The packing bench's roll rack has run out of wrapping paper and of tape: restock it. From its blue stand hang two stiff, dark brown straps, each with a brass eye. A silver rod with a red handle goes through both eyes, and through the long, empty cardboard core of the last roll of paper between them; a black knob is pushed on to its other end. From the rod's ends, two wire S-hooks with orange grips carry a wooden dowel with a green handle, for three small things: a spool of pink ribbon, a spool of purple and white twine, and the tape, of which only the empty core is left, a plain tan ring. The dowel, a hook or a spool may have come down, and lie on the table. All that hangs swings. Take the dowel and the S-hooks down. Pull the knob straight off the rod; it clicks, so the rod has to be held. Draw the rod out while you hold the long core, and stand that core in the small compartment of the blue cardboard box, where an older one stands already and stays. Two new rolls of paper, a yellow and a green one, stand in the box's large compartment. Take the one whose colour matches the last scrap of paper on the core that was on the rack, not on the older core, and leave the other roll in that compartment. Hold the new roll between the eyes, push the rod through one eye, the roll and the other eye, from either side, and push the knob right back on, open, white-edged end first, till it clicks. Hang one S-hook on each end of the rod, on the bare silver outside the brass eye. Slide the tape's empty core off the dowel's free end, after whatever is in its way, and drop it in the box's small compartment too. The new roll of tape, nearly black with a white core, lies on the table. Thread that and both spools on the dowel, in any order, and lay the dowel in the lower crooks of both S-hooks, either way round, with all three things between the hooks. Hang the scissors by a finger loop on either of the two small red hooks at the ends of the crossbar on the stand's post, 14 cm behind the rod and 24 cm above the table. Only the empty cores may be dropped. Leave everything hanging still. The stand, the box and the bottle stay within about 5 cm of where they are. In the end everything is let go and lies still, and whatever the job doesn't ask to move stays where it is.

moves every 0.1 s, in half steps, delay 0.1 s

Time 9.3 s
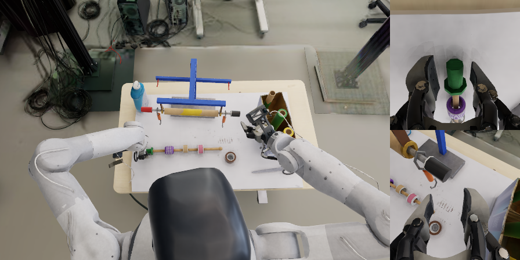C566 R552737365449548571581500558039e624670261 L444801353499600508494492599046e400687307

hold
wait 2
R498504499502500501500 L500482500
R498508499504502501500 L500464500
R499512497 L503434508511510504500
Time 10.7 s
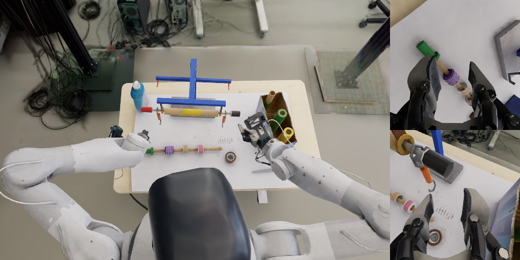C566 R550743365450538578584499554039e626677265 L448771358495584554547454576039e390676295

R487520495504500506500 L507476503530536516500e477510478
R487516495504500506500 L507482503528534516500e478514480
R489516496505500504500 L506486502527534513500
R487514495505498504500 L506490500527534513500
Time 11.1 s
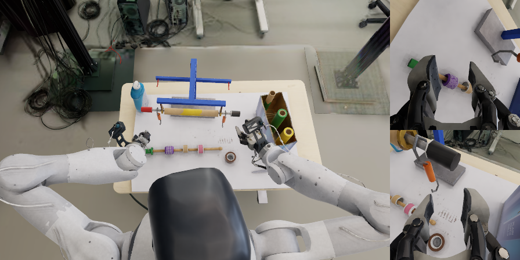C566 R548746364449533580584500554039e628682267 L450765361504568573570446547039e387677291

R487516495505498504500 L504490501527532513500
R490514498506498502500 L506490502526532515500
R490512498505498504500 L503490503526532515500
R490510498505500504500 L503490503529532514500
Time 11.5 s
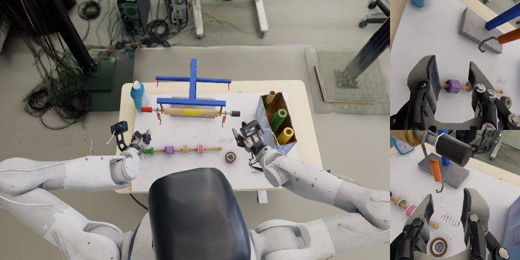C566 R545749363447528580583500555039e628686270 L452762362518552584584448514039e384677289

R491512496503500503500 L500492506529532514500e490508487
R489510496503498503500 L499492508530534516500e489508489
R490510498506498502500 L499492508530534516500
R492510499 L499492508532536517500
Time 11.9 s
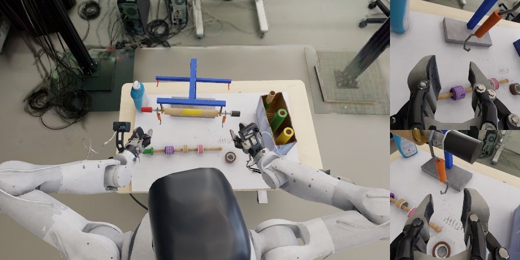C566 R543750363445523580583500556039e628689272 L455758363537534587588458479039e383677287

R493510497502498501500 L502488512536538519500
R494504498504498501500 L502488512537540519500
R494506498 L504488512537542519500
R494506500502498501500 L500492511531536519500e506508511
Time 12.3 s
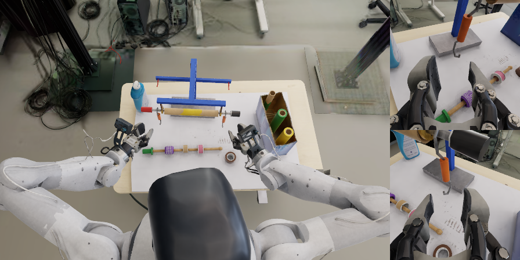C566 R541751362444521580582500557039e628690274 L457755364559517579580479444039e385677289

R494504500 L500492511528530516500e503510508
R494506498502498501500 L498492510520520510500
R494504498504498501500 L500496506512512507500
R496506499 L503498503506506502500
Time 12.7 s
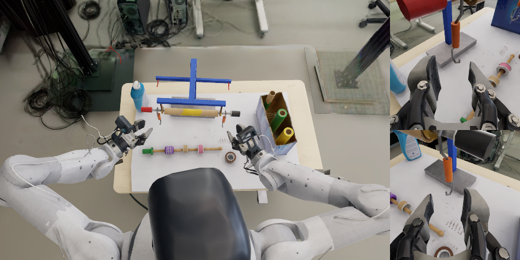C566 R540752362442518580581500558039e628691276 L457753366573510568568499427039e386678291

R497504501
R499500502
hold
hold
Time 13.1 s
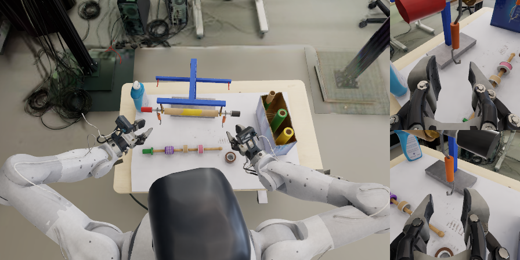C566 R540752362442518580581500559039e627692277 L457753366573510568568500427039e387678292

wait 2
R492504514 L513502512
R483508527 L525504523
R471510540 L541506532
R464512546 L547508538
R470508537 L539506531
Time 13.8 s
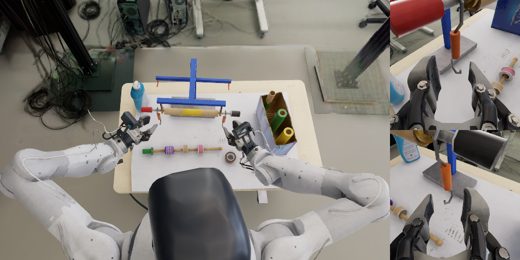C566 R536754369443518580581500558039e624691284 L463754371573510568568499427039e390680296

R478506528 L528506522
R488504514500500500462 L513504512499500502461e502512505
R494502504500500500462e502510501 L505502504499500502461e494508498
R498500499499500502476e506510496 L497500503500498500475
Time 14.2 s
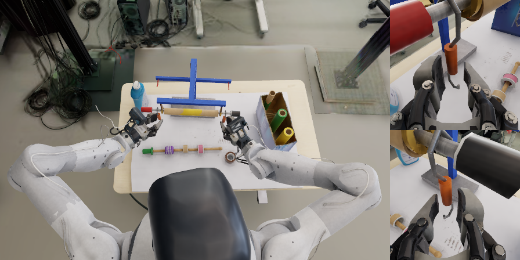C566 R532755373443518580581499559019e620692291 L468754375573510567567499426019e393681300

R502498501499500502488 L497502501500500500488
R502500501500500500488 L497502501502500501488
R502500501500500500488 L498500499502500501488
hold
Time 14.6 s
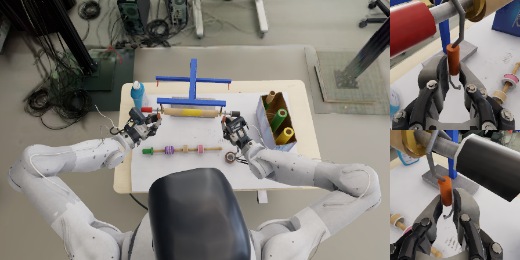C566 R532755373442518580581500559013e620692290 L468754375573510567568500426013e393682300

hold
R500488500 L500490500
R501476498 L500478500
R499470497 L500470500
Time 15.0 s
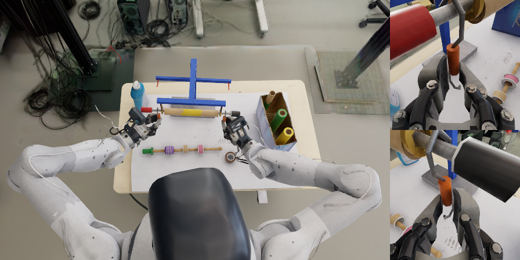C566 R532754373443519580581500558013e621692290 L468753375573510567568500426013e392681299

R499472497 L499472497
R498482495 L500482496
R499492493 L500492494
R499498476 L500498474
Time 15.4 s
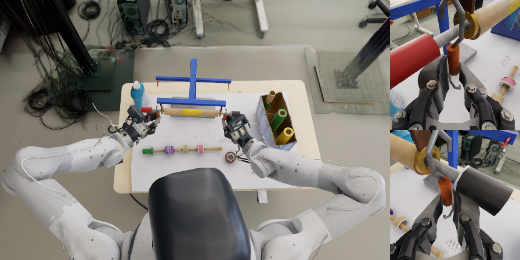C566 R532749373442518580581500559013e623691286 L468749374573510567568500426013e390678296

R499498461 L497500458
R496500457e518518471 L497500458e474504472
R497500464e517520474 L498498467e476506473
R499500480 L500496485
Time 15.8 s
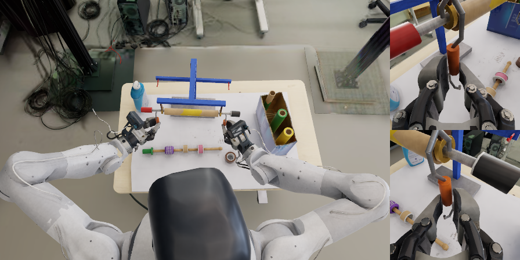C566 R532749365442518580581500559013e625692283 L467749367573510567568500426013e387678293

R499500493 L502498494
hold
hold
R499514487493498497490 L496510490494498504490
R497530475486494492490 L491524479487498510490
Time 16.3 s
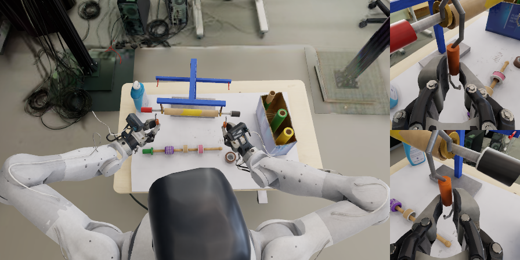C566 R532750364442520579581500559013e626693281 L467749366573511567568500426013e386678292

R494558450472488484490 L483550457477496519490
R493580431461484480490 L476568441467494528490
R490584429453490477490e497490501 L476574432461494532490
R489580435450498475490e487486523 L475570434461494534490e493476475
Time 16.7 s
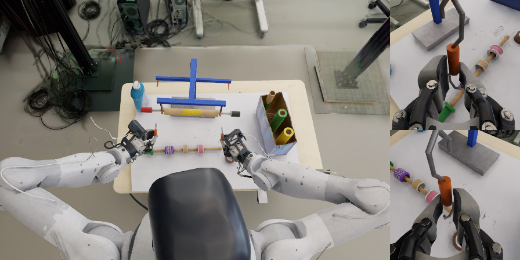C566 R531764353441545567577505564013e626690280 L463761356567536565571497429013e385674288

R485562447452506479490 L479564440461494534490e500476485
R485554457453510477490 L482554448461494532490
R482544465455514478490 L485548451461496534490
R483538474459516479490 L486546455460496536490
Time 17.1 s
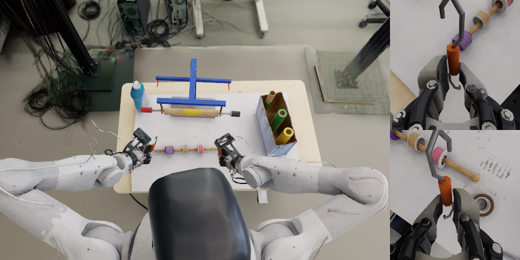C566 R530778342455576548583515554013e620687289 L458775344550569552576494435013e387668287

R484534476459518479490e449500563 L490540461462498536490
R484534481457522478490e442506565 L490538466462498535490
R480532481457526478490 L489538468462496535490e552496547
R481532484455526478490 L489538468462496536490e556506553
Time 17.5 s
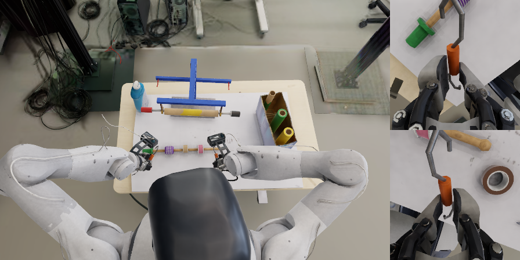C566 R528786336475594525593515534013e608686302 L454785335527592528580495440013e398663295

R483532484455526478490 L493538469461496534490
R484534485458526477490 L492538471463496533490
R484536485461524480490e410502546 L492542477469498529490
R487538488464522481490e411500540 L494546483476498523490
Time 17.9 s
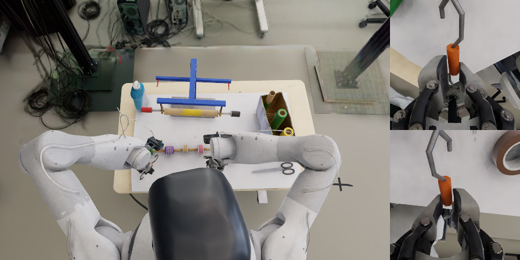C566 R525793331494600495599507511013e593687313 L451793327502600501583499444013e410665306

R498542499482512486490 L497544490487498512490
R499546502494504493490 L501538498
R500534496 L500526500
R499522497e470488505 L500518500e496518505
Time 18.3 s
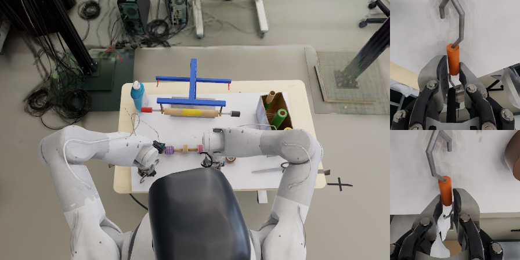C566 R524801330500598482600500502013e581689318 L451801325495600492584500445013e417672312

R498510499e473480502 L499510502e495512502
R505502504
R501500503500500500515 L501500503500500500514
R499500502500500500515 L501500503500500500514
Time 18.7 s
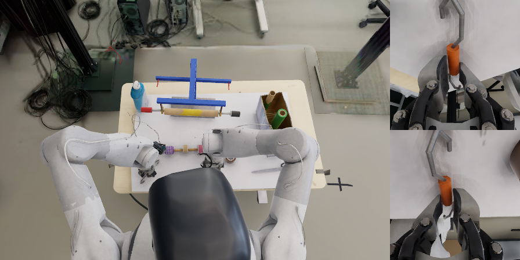C566 R524803330500598482600500502014e579688319 L451802325494600492583500445014e416673312

R500500500500500500511 L502500501500500500511
Re487488499
Re487488499
hold
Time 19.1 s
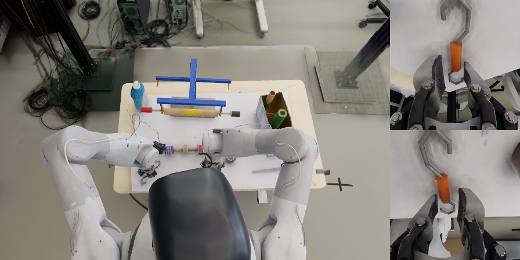C566 R524803330500598482600500502026e578687319 L451802326494600492584500445025e416673312

hold
hold
hold
R500486500 L500480500
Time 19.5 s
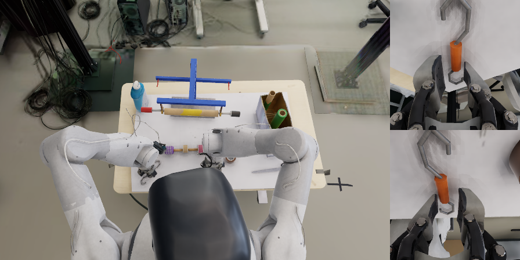C566 R524803330500598482600500502026e578686319 L451802325494600492584500445025e416673312

R499470502 L499460502501498498500
R503452508507514505500 L504440517508476490500
R507440514513528510500e542450470 L507430525513454484500
R510442517517534511524e549450464 L507428531516446481524
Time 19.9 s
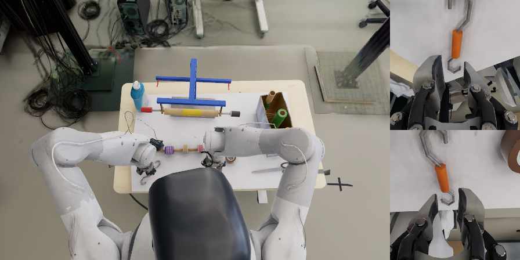C566 R524796330497599485600503495026e581683316 L451794327499600494590498456025e411669307

R513450520520536510524 L510430530517444479524e408498433
R515454517517538511514 L510432530518442477515e407512430
R513450516517538511500e545464458 L512432529518442477500
R512448518519540512500e536456454 L509432532518444477500
